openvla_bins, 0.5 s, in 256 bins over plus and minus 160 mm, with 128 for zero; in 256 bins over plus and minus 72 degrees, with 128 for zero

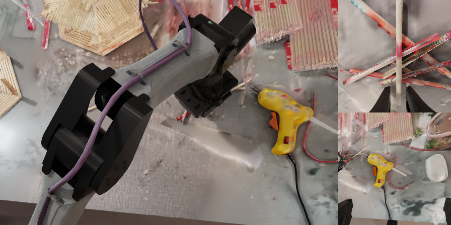R 290 -48 608, 2 -10 99, 100 4 -1, 90. L 72 -12 904, 7 39 92, 76 -61 20, 16. Camera 867, -3 -35 -94

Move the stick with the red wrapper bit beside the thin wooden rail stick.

128 128 128 128 128 128 255 117 123 107 128 126 125 0
